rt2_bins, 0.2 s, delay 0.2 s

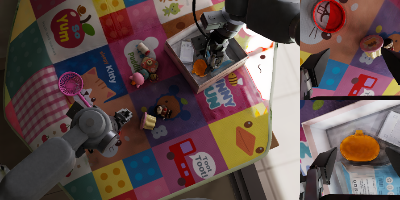R 525 -281 52, -11 33 -94, 98 -10 -15, 72. L 411 41 109, 15 -26 -95, 47 -83 30, 76. Camera 131 66 1280, 27 -11 -96, -38 -93 0

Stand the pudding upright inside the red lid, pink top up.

0 130 120 145 128 128 128 65 129 123 126 122 134 133 56
